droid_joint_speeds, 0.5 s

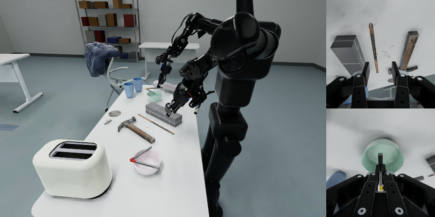R joints 93 -38 -44 83 -50 16 -9, 429 -284 104, 38 9 -92, -24 97 0, 8. L joints -85 54 23 -121 -107 22 -24, 313 172 149, 35 -31 -88, 65 76 -1, 41. Camera 283 904 572, 8 -87 -48, -100 -10 0

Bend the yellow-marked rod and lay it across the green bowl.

[-0.23, 0.01, 0.08, -0.23, -0.09, -0.01, 0.11, 1.00, 0.00, 0.00, 0.01, 0.00, 0.01, 0.00, 0.00, 0.52]
